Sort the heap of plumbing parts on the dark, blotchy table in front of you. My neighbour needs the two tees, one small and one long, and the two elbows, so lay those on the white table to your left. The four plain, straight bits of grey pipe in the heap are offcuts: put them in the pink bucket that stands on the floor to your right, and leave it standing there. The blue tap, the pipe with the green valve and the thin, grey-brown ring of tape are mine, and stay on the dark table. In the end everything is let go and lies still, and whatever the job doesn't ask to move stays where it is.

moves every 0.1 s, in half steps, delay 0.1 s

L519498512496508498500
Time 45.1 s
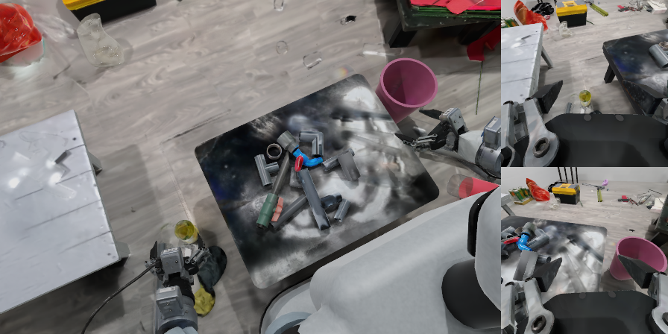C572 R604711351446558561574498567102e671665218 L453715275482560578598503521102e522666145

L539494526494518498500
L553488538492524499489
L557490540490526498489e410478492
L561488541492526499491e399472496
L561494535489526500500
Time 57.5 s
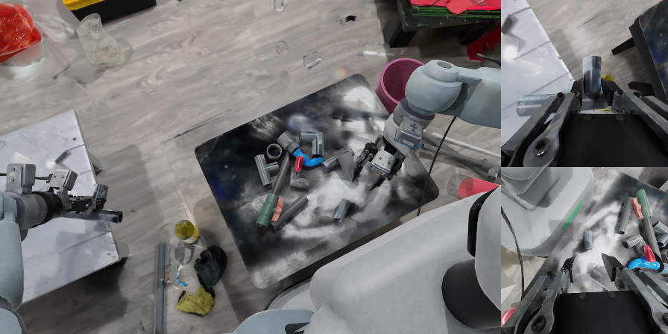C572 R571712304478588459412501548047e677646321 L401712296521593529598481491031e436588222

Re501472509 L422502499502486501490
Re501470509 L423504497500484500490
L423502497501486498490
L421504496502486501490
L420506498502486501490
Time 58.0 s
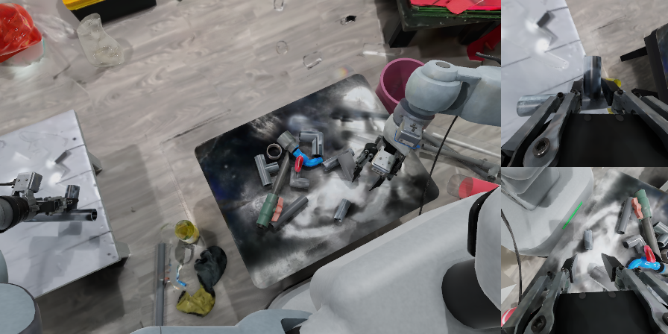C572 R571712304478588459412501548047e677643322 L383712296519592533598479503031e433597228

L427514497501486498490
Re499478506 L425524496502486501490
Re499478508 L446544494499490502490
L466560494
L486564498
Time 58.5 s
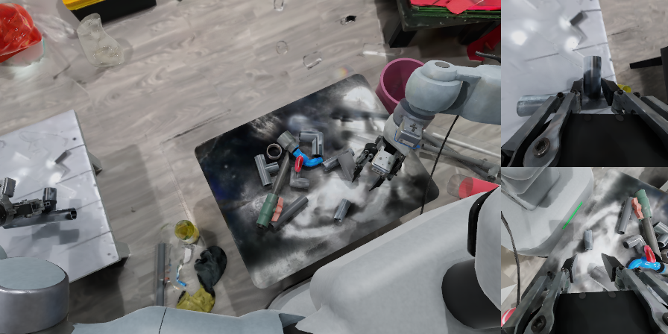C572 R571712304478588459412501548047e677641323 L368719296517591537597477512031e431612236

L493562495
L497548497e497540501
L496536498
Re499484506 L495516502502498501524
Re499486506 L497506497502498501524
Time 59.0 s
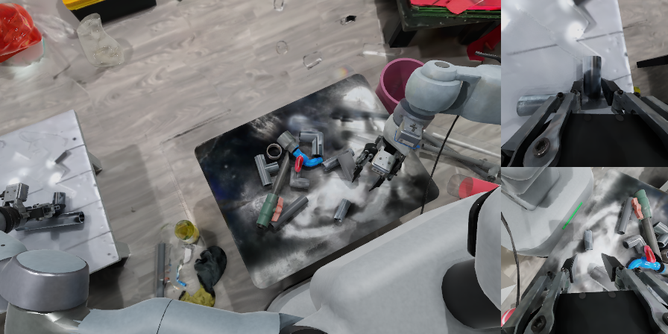C572 R571712304478588458412501548047e677640323 L367731295517592536597478512033e431623239

L497498501502498501518
L498498499500500500505
hold
hold
hold
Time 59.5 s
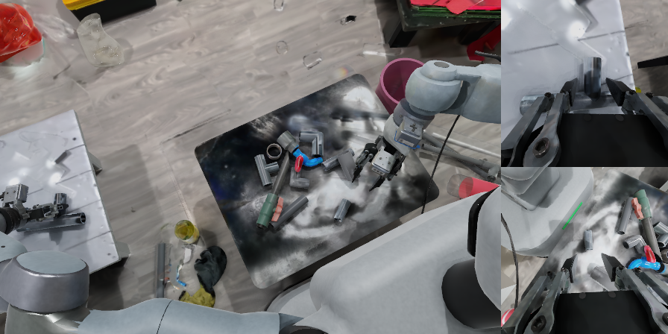C572 R571712304478588458412501548047e677639324 L367731295516592537597478513053e431623239

hold
hold
L496480489
L493458482
L488442477
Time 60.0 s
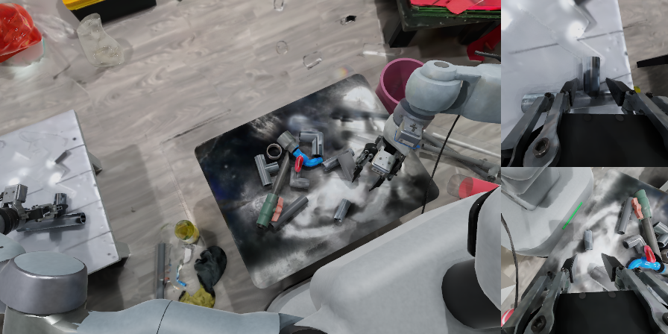C572 R571712304478588459412501548047e677639324 L367729294516592536597478512053e431622238

L489444480
L492452483
L493462486
Re498484506 L497480492
Re498484506 L497484492
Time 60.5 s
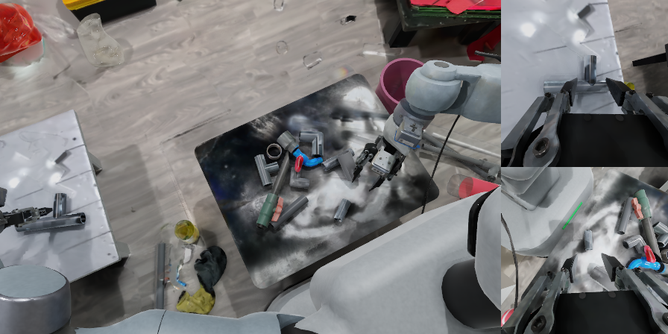C572 R571712304478588458412501548047e677638324 L364717290516592537597478512053e430614234

L498482488
L496480489
L499484493
L499488493
L499488493
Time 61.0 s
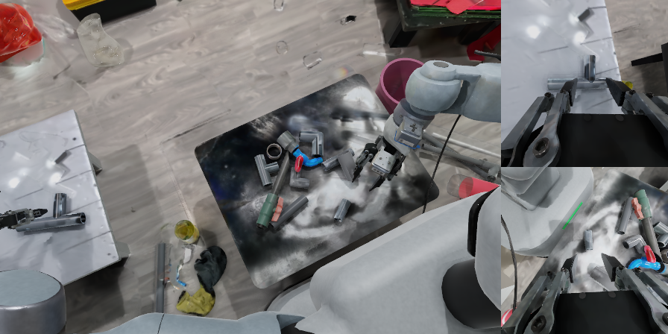C572 R571712304478588458412501548047e677637324 L364713289516592537597478512053e430612232

L497488492
Re498486506 L496488494
Re498484506 L496492494
L498494495
L500498496
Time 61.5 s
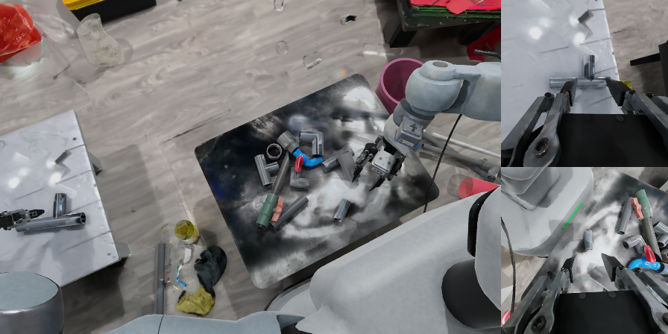C572 R571712304478588459412501548047e677635325 L363711288516592537597478512053e430611231

hold
hold
hold
hold
hold
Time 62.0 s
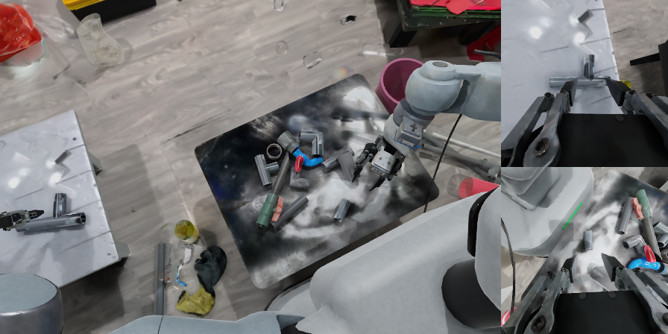C572 R571712304478588459412501548047e677635325 L364711287516592537597478512053e430611231

hold
hold
R493522491
R487546479
R486560468
R485562465
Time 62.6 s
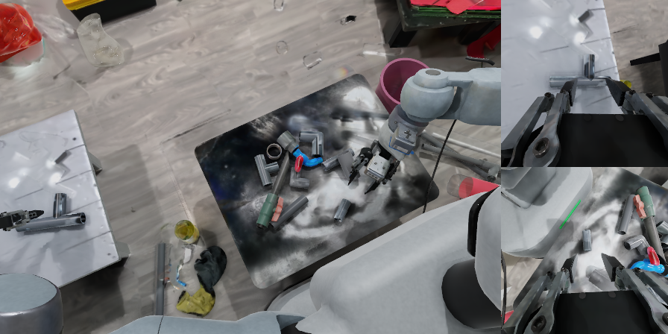C572 R569718303477589460412499548047e675637326 L364711287516592537597478512053e430611231

R487556468
R491550470
R493542475
R494536478
R493534482
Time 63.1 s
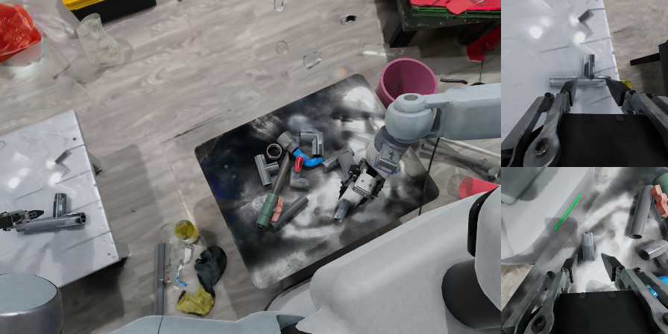C572 R566730296477588459412500548047e671642329 L364711287516592537597478512053e430611231

R493534482
R497520488501500498466
R501508494501500498466
R500502496500498500476
R500500496498498499489
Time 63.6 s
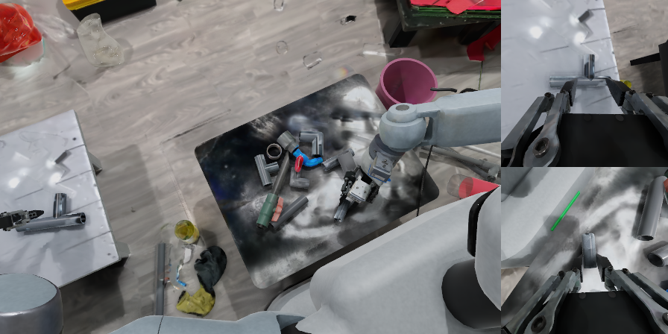C572 R565735294478589459412500548024e669645330 L364711287516592537597478512053e430611231

R502500496498500499489
R500500500500500500489e502506494
hold
hold
hold
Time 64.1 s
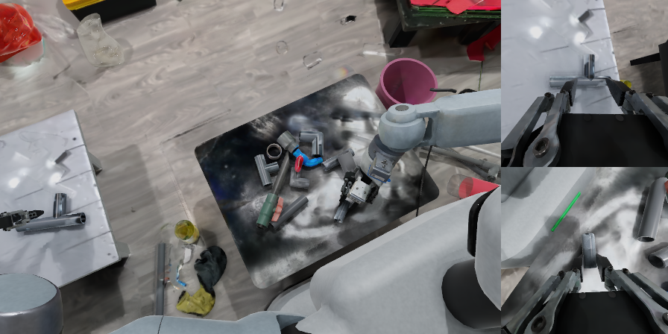C572 R565735294478588459412500548024e669646330 L363711287516592537597478512053e430611231

hold
R502486501
R500472500
R497454501
R496444505
R498430506
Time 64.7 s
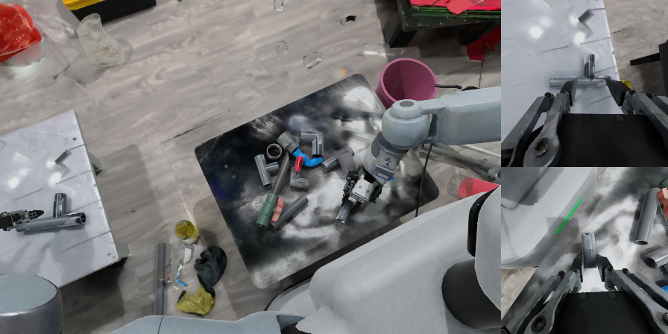C572 R565729293479588458412502548024e670644330 L363711287516592537597478512053e430611231

R498418506
R495424507
R495436507
R498464506
R498488506
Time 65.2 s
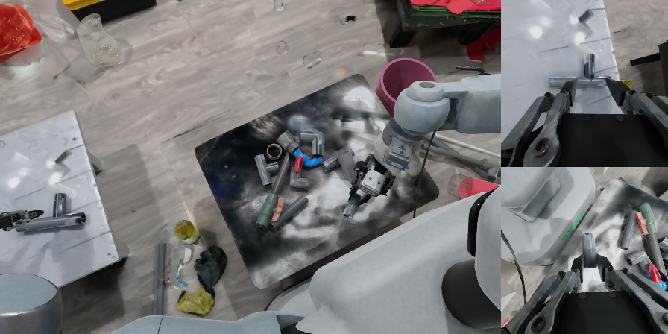C572 R565712293479588458412501548024e672639329 L363711287516592537597478512053e431610231

hold
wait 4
R514502523502508501490 L521500507
R527506544504514500490 L545500513
R535508556505518498490 L569498521502504501500
R536508559505518498490 L577498523
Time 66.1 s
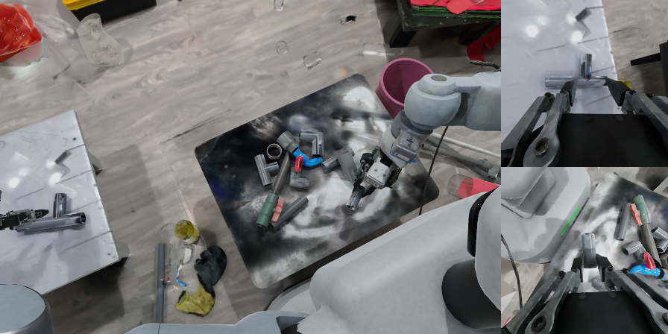C572 R568712300476589462415500553024e676636325 L368711288514592536597480513053e431605226

R535508561505520498490 L583498525
R536508559503520497490 L581498524500504500500
R537510560503520497490 L580498521
R537510562505520498490 L581496524502506501500
R537510560505518498490 L578500521
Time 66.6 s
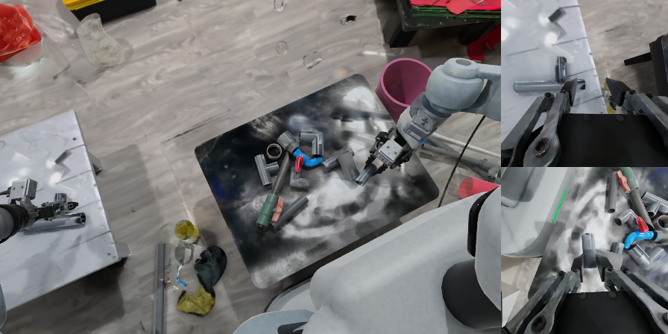C572 R578713315472592471426499567024e685630315 L386711293513593535598482511053e434596214

R538508558503518497490 L578500521e514468488
R537508560504520495490 L578498521500504500500e513462499
R537510562506520496490 L573500516499506502500
R538510562505520498490 L577500518
R540510563503520497490 L577500518500504500500e515466506
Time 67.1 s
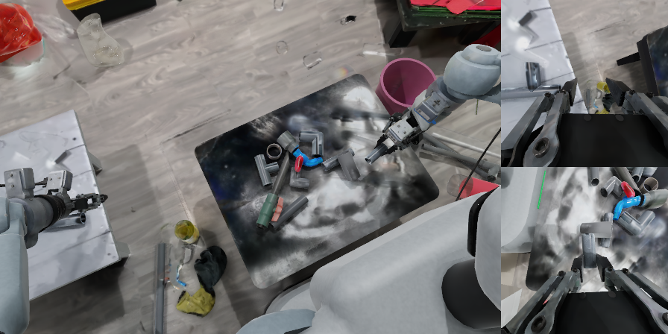C572 R587715331471594481438497579024e689626308 L403711298513593535598483509053e437590210

R539510560504518495490 L576498520e516458518
R537508560504518495490 L573500516498504504500
R538508562504520495490 L574502515
R539508565504520495490 L578500516500504500500e515468520
R540508563504520495490 L575498519e518464529
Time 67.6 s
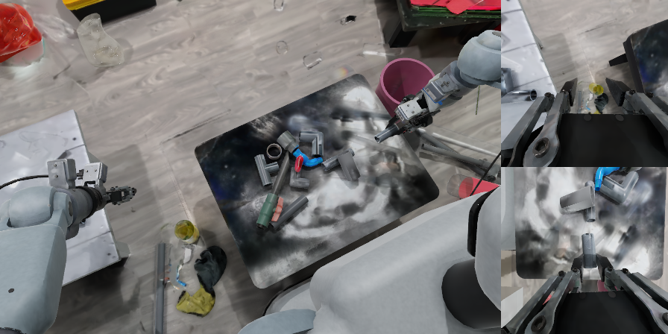C572 R597717346472595489452496588024e691624305 L421711302511593535599485507053e440583211

R539508565504520495490 L572502514499504502500
R538508564504520495490 L577504514499504502500
R538506564504520495490 L578498521
R536506563504518495490 L576496522499506502500e514474532
R538508564504518495490 L575500519e516474539
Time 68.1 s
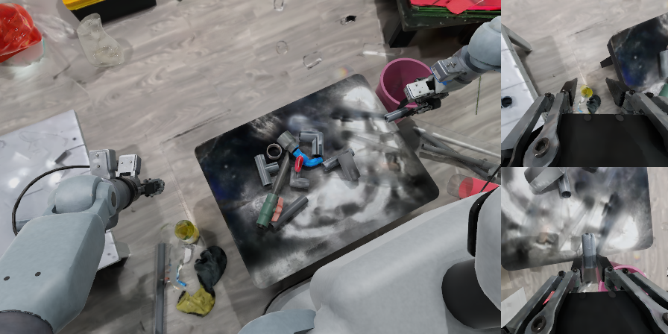C572 R607719361475597497468495595024e691624305 L439711307510593535599487505053e442578216

R538508564504520495490 L576502515
R538508564504520495490 L577504514500504500500
R536508563504518495490 L575502517501506503500
R538508564502518494490 L575502517
R537506566502518494490 L577500518
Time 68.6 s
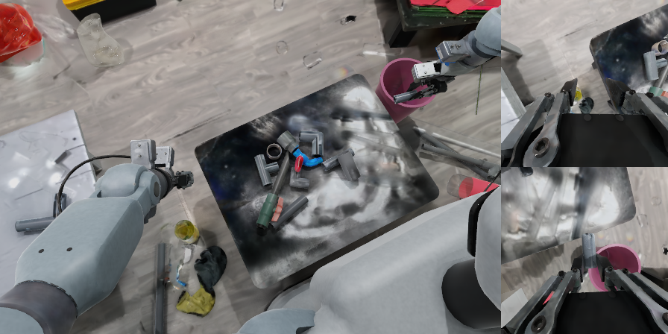C572 R616721377479598503484493599024e689626308 L456712311509593535599490503053e445574224

R538506564502520494490 L576502515499504502500
R537508562502520494490 L575502517
R537512562502518494490e488528519 L578502516500506500500
R537514562502518494490e485532520 L575502517
R536522557500520496490 L574502515499504502500
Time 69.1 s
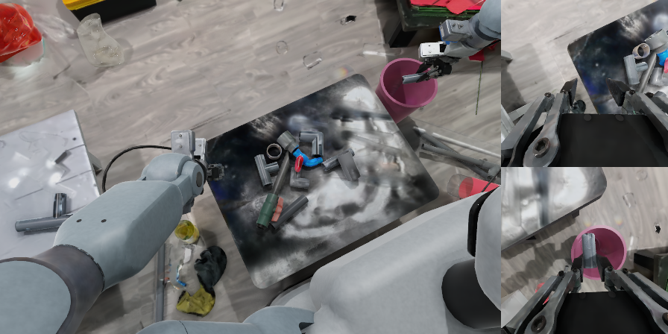C572 R626723393486599509501491600024e686630313 L474712316508593535600491500053e447572234

R533524549500516496490 L574502515
R529526543502514496490 L576502515499504502500e509506550
R521524533501510498490 L575502517e508510551
R515522522499506497490 L577502518500506500500
R512526514499504497490 L575502517
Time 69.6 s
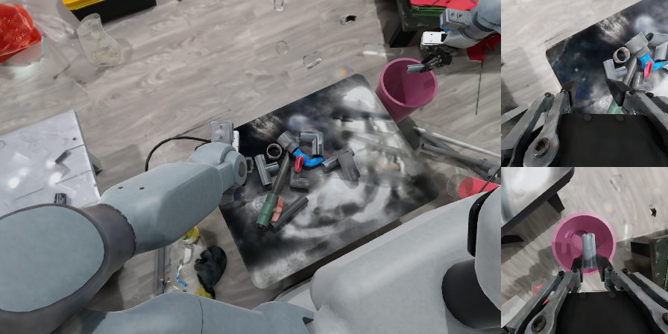C572 R633728404490599511513490599024e682635318 L492712320506594534600494499053e450573247

R509528510498504499490 L573502516499504502500
R507532505 L575502517
R504534502 L575500517501504503500e517518555
R501524498 L573500516e515524552
R500512496 L580502517500504500500
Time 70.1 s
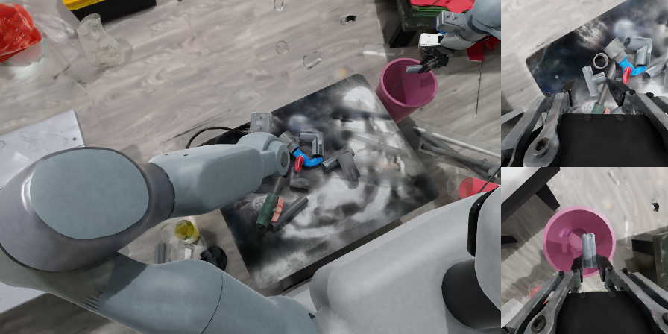C572 R634733407491599511515490598024e680637320 L509712325504594534600497497053e457574262

R499506497 L575502517
R499506497 L574500521500504500500e515534552
R499506497 L572500520502504501500e505548550
R499506497 L577502518500504500500
R499506497 L578502516
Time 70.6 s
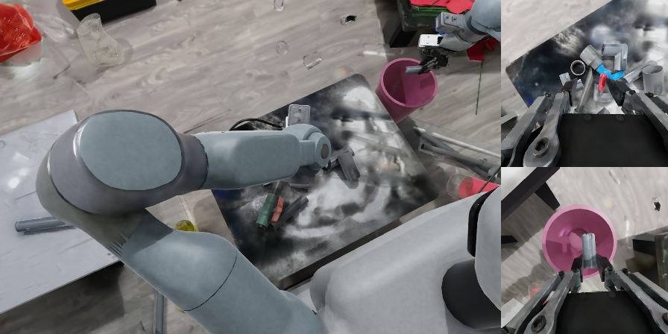C572 R634734407491599511515491598024e680637320 L527712329504594534600498494053e461581275

L569500521e512552547
L544500515502502501500e485564529
L542502509
L542500509
L539500510e500548524
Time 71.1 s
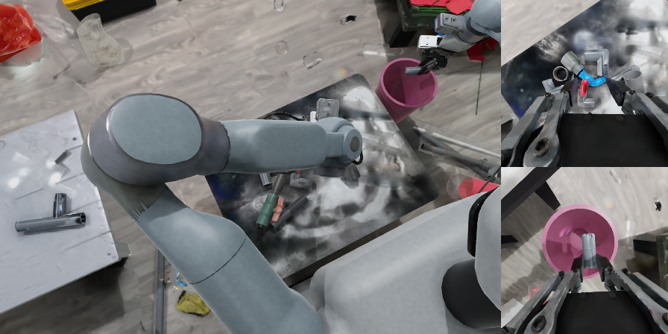C572 R634734407491599511515491598024e680637320 L540712332503594534600500492053e465590284

L521500507e479560513
L521502502
L522500505500500500500
L522500505e494550513
L516500503e480564507
